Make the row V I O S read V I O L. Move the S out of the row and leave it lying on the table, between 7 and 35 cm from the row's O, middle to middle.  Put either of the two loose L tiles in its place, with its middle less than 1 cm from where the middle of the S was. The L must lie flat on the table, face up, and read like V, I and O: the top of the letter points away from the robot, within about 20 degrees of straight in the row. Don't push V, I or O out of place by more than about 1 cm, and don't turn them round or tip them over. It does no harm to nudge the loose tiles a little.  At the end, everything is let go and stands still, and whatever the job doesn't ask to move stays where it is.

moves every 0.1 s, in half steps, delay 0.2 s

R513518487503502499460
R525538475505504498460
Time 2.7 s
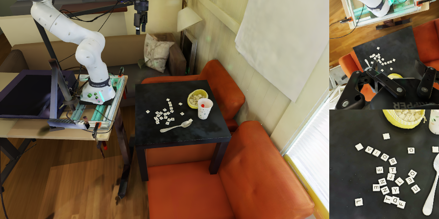C546 R463618507490597479524523594088e353559499

R539558460505506498460
R546570450505508498460
R551574443505506498465
R539556454503504499475
R539554454503502499485
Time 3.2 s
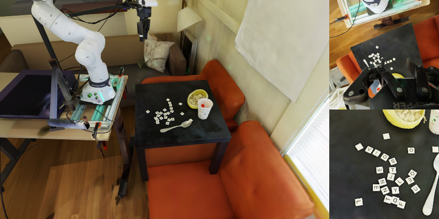C546 R468626503491598482527520594051e355558499

R541556455503502497495
R547564448
R536552455501502498500
R538556456503502499500
R541560455503502497500
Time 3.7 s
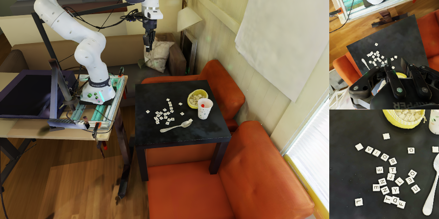C546 R475638496492598485530517594031e362554499

R547568448503504497500
R536556455
R536560455
R538562456503502499500
R544570452
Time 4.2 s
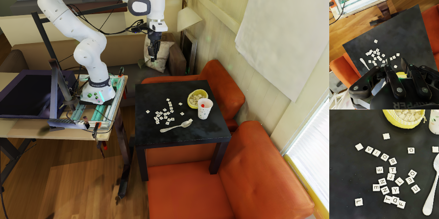C546 R481649489492599487533515593031e370551499

R535556459503502499500
R536562457503502499500
R538564456503502497500
R542574451503502497500
R533560458
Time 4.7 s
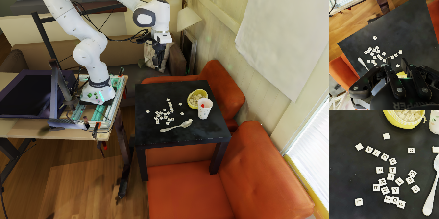C546 R487660483493599489536513592031e382547497

R533564458503502499500
R538568458
R543574453503502497500
R534560461
R537564460503502499500
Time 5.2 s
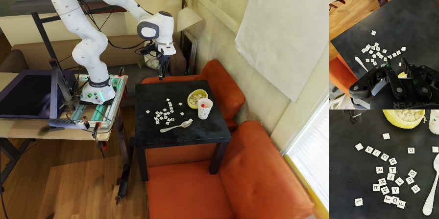C546 R493672477494599491538510592031e394546494

R541566459503502499500
R547574455503502497500
R541560461
R541566459503502499500
R543570460503502499500
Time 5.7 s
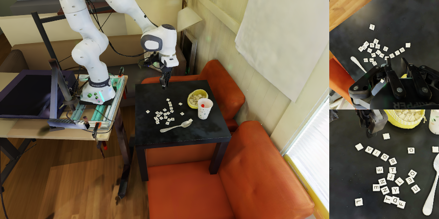C546 R497685471495600493541508591031e408547489

R548578457501504496500
R540564463
R540566463503504497500
R539564465503504497500
R539562465501504496500
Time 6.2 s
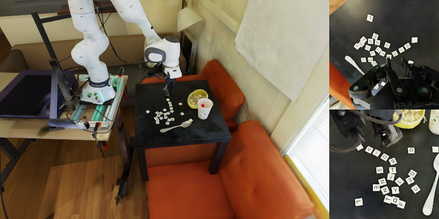C546 R502698466496600496542506590031e422550484

R534550469
R531544472501504498500
R528536474
R525532475501504496500
R523528476
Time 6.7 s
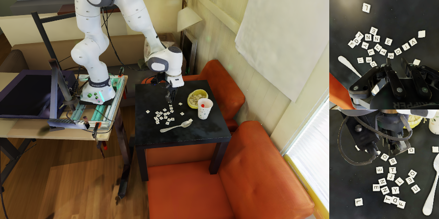C546 R506707463497600497545504589031e433555479

R520524479
R518518483501502496500
R518514483501504496500
R518514483501504496500
R517516482504506495500
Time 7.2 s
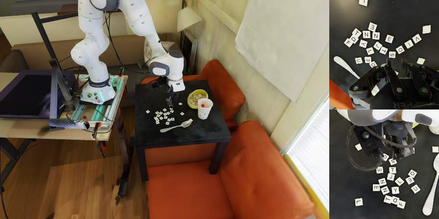C546 R508712461498600498546502589031e438558476

R515514486504504495500
R514510490
R513504494
R514500496
R514498496
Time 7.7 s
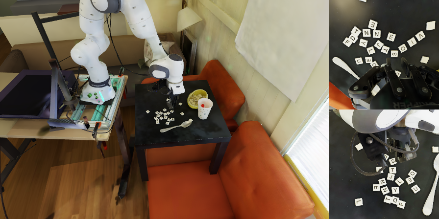C546 R509715459499600499549501587031e439559475

R514498496
R512498496
R511498498
R510500497
R507500498
R507500498
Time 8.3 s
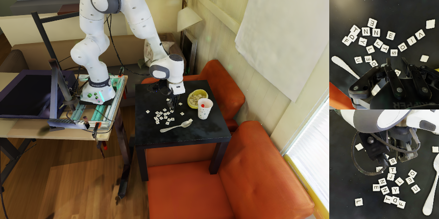C546 R510714459500600500549501587031e440559474

R507500498
R507500498
R507500498
R505500498
R503500497
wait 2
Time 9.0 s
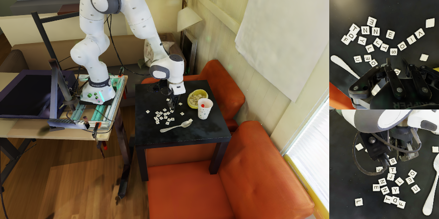C546 R510714459500600500548500587031e440560474

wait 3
R499514502
R497524501500502500500
R496532501
R496528501
R499526497
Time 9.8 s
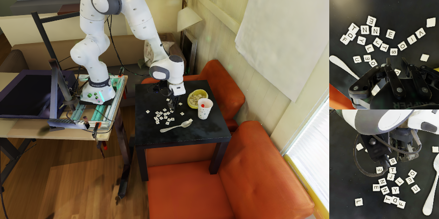C546 R511716459501600501548499587031e441560474

R499522496
R502516494
R500516494
R500516494
R500514494
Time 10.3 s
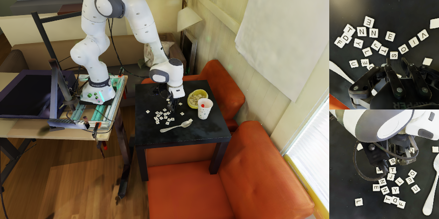C546 R510720459501600502549498587031e444563472

R500512494
R500510494
R500508494
R498504493
R498502493
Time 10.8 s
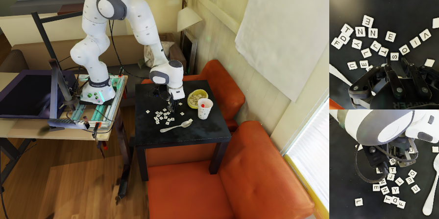C546 R510723459501600502549498587031e445564471

R498502493
R498500493
R498500493
R500500494
R499500496
R498500495
R498502495
R498502495
R498502495
R498500495
R498500495
R499500496
hold
R499500497496502501469
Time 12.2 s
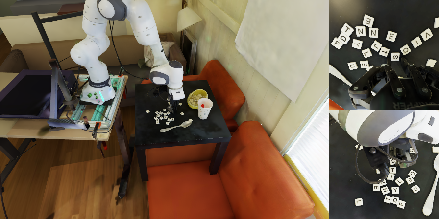C546 R510723459501600502549498587031e446565471

R499500497496502501469
R499500497497502501472
R499500497497502501482
R499500497497502501483
R499500497497502501483
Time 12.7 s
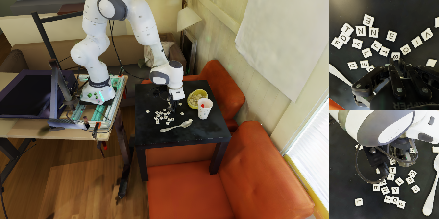C546 R510723459501600501549499587017e446565472

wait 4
R498492499
R498484499
R478466507499484502490
R459448516499468502490
R429444529499460502490
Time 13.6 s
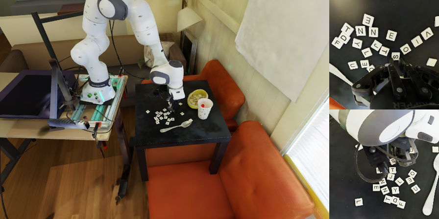C546 R511723459501600500549499587017e445564472

R405444537499458502490
R391448541501460503490
R387460542500460500490
R387472540501458498490
R392482537501460498490
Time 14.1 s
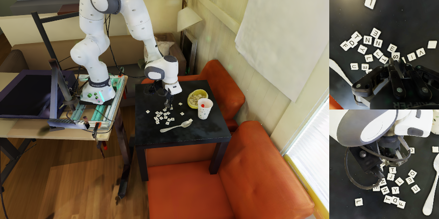C546 R501718464499600500530500595017e439559475

R420486525501470498490
R432492519499470497490
R445498513499470497490
R447502512499470497490
R453504509499472497490
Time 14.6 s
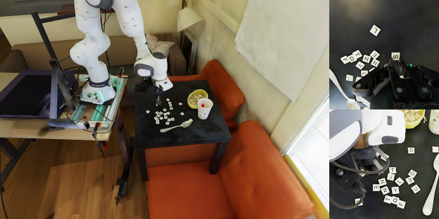C546 R488717470499600501513500599018e432555477

R465506503499466497490
R477510500499462497490
R485510499501464498490
R489514501501460498490
R492516499503454499490
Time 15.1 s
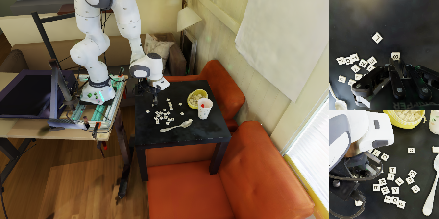C546 R482719472499600499492500600018e432555477

R494516498503464499490
R496514499501476498490
R499510496501486498490
R501508496501490498490
R503506497501494498490
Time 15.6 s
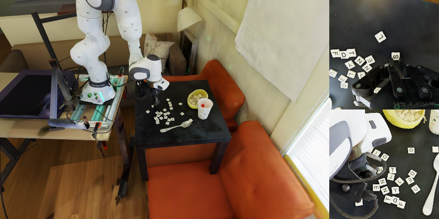C546 R480722472499600500473500596017e435556475

R503504497501494498490
hold
hold
hold
hold
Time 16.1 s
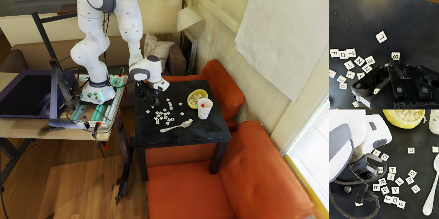C546 R480723472499600500472500596018e436557475

R501500498501496498514
R498500499501498498514
R498500499500500500514
R497500501500500500507
hold
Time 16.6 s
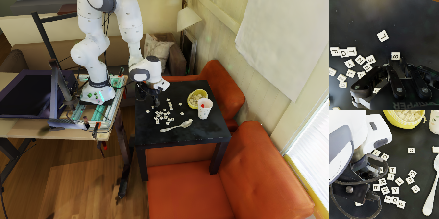C546 R481723472500600500470500595028e436557475

hold
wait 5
R497490501
R497482501
R490464492500486500500
R482448485500472500500
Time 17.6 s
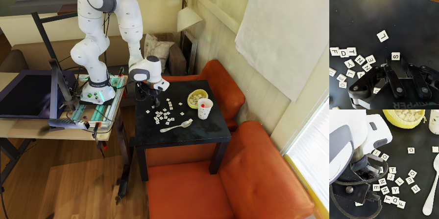C546 R481723472500600500470500595032e435557475

R465442467499464502500
R452442454497462501500
R453454459495470502500
R452468462495472502500
R453480469496474505500
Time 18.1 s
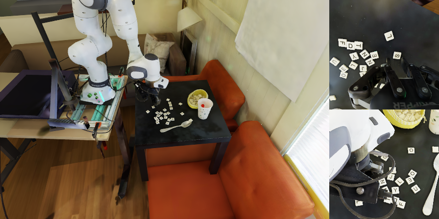C546 R479717469502600502453499588032e428554473

R458486473497476503500
R464488475497480503500
R469492479497482503500
R474496483497482503500
R478498484497480501500
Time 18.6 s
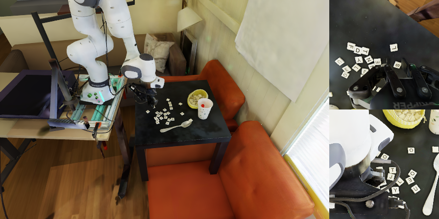C546 R473715464501600501440500580032e423551473

R479500482497480501500
R479502480497482501500
R484502484497488501500
R489500490500494500500
R492500497
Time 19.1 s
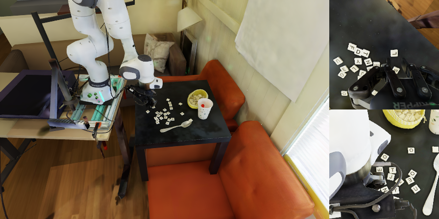C546 R471716462500600500431500572032e422551473

R496500501
R496500501
hold
hold
hold
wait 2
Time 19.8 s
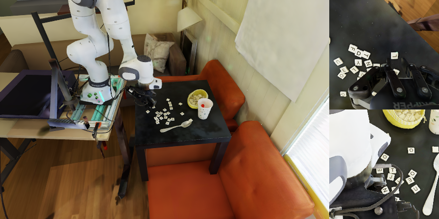C546 R470716461500600500429500571032e422551472

hold
hold
hold
hold
hold
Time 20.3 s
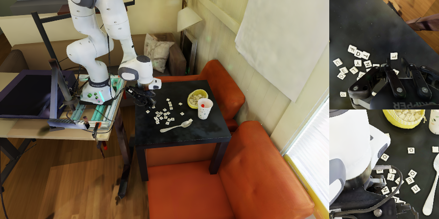C546 R469716461500600501430500571032e422552472

hold
R500510500498496499500
R500520500
R499522502499496502500
R501526504
R506526502
R509522499
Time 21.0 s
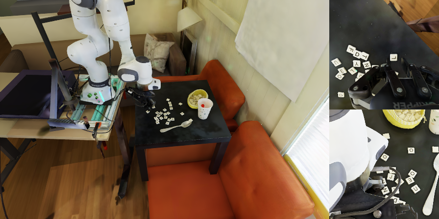C546 R468718461501600500428500569032e423552471

R510522497
R510522497
R510520497
R510518497
R510516497
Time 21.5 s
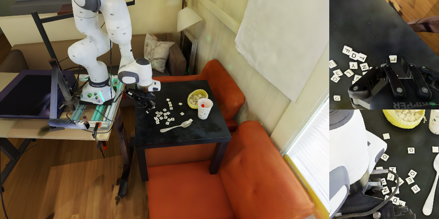C546 R468721461500600501427499569032e427554469

R508514494
R508512494
R508508494
R508506494
R508506494
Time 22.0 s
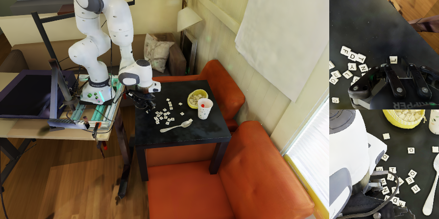C546 R468722462500600501427499569032e430556469

R508506496
R506506496
R506506496
R506506496
R508504496
R508504496
R508504496
R508504496
R508504496
R506504496
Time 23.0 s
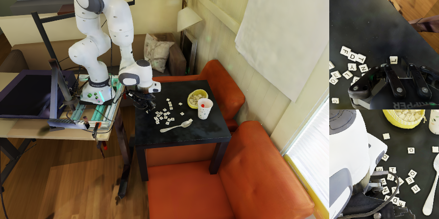C546 R468723461500600501428499569032e430556469

R504504495
R501504496
R499504497
R497502497
hold
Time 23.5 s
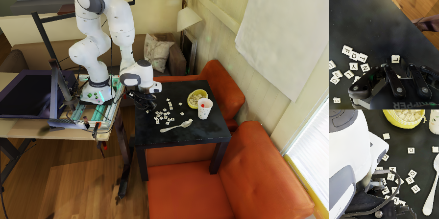C546 R470723461500600501428500569032e431556468

hold
R499500497500500500469
R499500497500500500469
R498500499500500500471
R498500499500500500481
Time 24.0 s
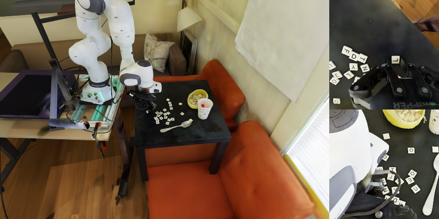C546 R469723461500600501428500569024e431556468

R499500497500500500483
R498500499500500500483
R498500499500500500483
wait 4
R500492500
R500484500
R515466499500486500490
R528448497498470499490
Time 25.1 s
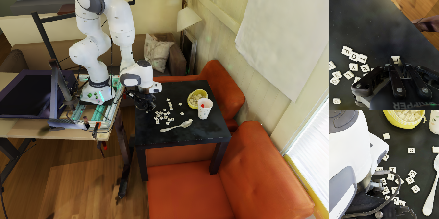C546 R469723461500600501428500569018e431556468

R552442490497460501490
R567444485495454502490
R549458485495464502490
R558474492497462503490
R563486494499458504490
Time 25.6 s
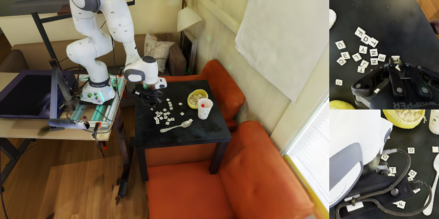C546 R479717462501600501417500556018e425554468

R579494497499452504490
R591498499501450503490
R567504502503462503490
R564508503502464505490
R559510505502466505490
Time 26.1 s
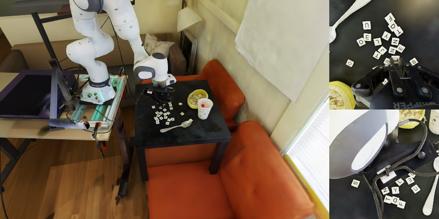C546 R492713461502600499406502533018e427555467

R559510505502466505490
R546508507503474503490
R538512507501474503490
R530516506501474504490
R526516505501474504490
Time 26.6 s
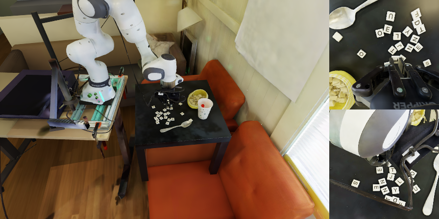C546 R502715461502600500401502516018e432558463

R523516501501478504490
R522516499501480503490
R515512499501484503490
R509514499501476504490
R504516499499468504490
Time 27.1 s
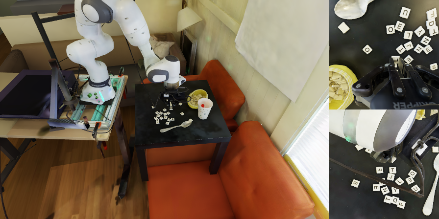C546 R506717461501600500400501505018e435562460

R503516499499466504490
R503512499499474502490
R503508499501484503490
R503502499501490503490
R503500499499492502490
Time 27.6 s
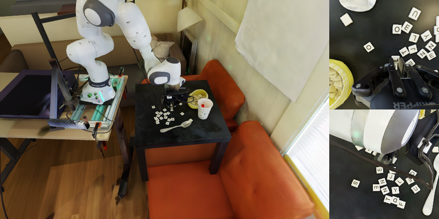C546 R507720461501600500400501491018e437564458

R503500499499494502490
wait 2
R504504499499494502490
R507510498499492502490
R505508498499492502490
R504510499501492503490
R503510499501492503490
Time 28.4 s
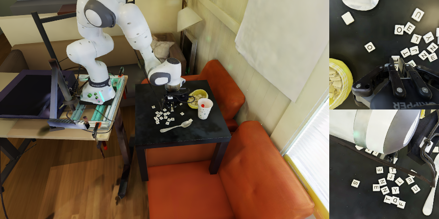C546 R508720461501600500401501488018e438564457

R503510499499494502490
R501510498
R501508498
R502506501
R504504501
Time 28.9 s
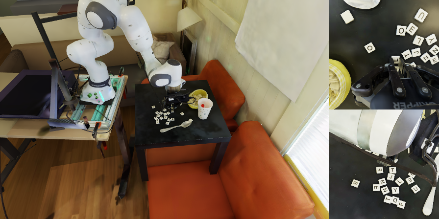C546 R508722461500600500401500486018e439566456

R504502501
R504500501
hold
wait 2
R502500501500500500514
R500500500500500500508
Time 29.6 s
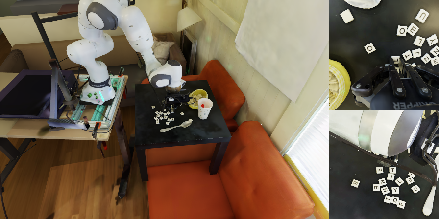C546 R508723461500600500401500485018e440566456

R500500500500500500508
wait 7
R500490500
R500480500
R499448504
R497416509
R491388514
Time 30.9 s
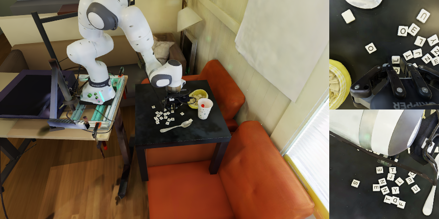C546 R509723461500600500401500485025e439566457

R480374516
R469404511
R463440502494498504500
R461472497496498505500
R465490497
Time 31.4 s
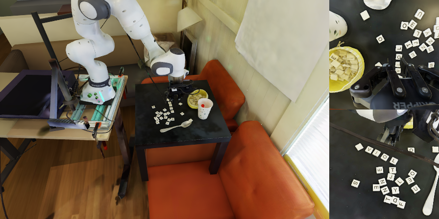C546 R512707464502600501401502486025e431558462

R471496499
R475496498
R478494501
R480492502
R482492502
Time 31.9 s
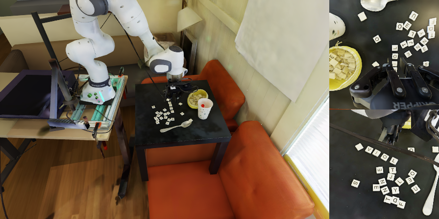C546 R510705464501600500401501485025e429556465

R482492502
R483492501
R481492500
R481492500
R481492500
R481492500
R483492501
R484492499
R488494498
R490494499
R492496499
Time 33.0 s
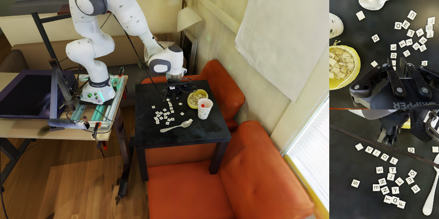C546 R509705464500600501401500485025e428556465

R494496500
R494496500
R494496500
R494496500
R494496500
R494496500
R496496499
R498498499
hold
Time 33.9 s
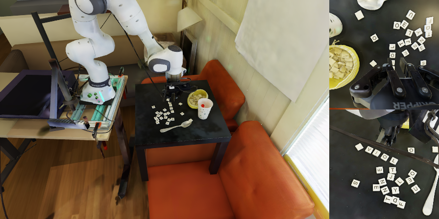C546 R508704464500600500401500485025e428555466

hold
hold
hold
hold
hold
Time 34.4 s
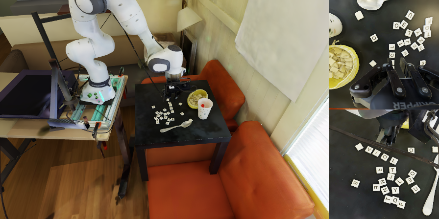C546 R508704464500600500401500485025e427555466

hold
hold
hold
hold
hold
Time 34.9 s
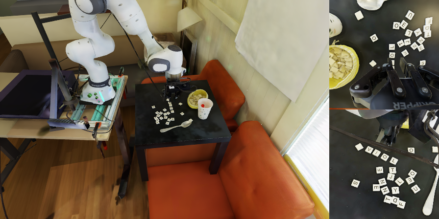C546 R508704464500600500401500485025e427555466

hold
hold
hold
hold
hold
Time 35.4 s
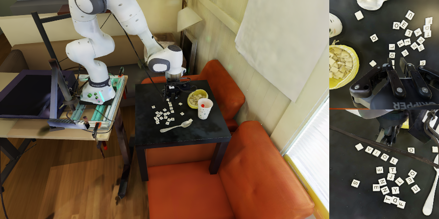C546 R508704464500600500401500485025e427555466

done
